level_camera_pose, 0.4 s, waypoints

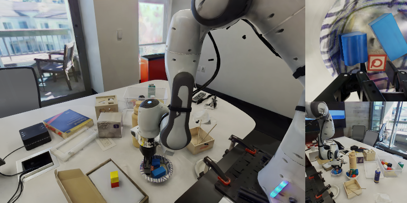R -7 625 510, 0 100 -1, -3 -1 -100, 38. Camera 648, 1 47 88, 100 -2 0
R498656377500600499497499400038

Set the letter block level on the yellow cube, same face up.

R498656377500600499496499400000
